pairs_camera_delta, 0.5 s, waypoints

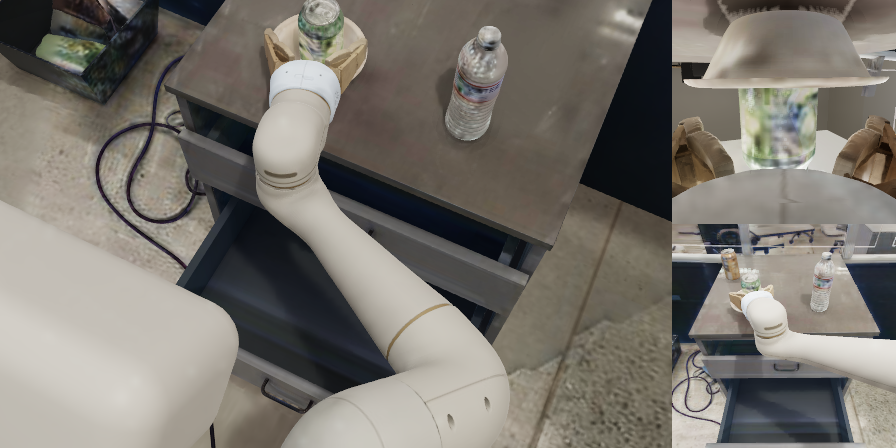R -28 -267 1085, 12 -77 63, -99 -11 6, 126. Camera 917, 0 -46 -89

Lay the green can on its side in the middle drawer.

position x=+0 y=-15 z=+16 rotation rx=-0.2 ry=-0.3 rz=+0.1 grip=-33
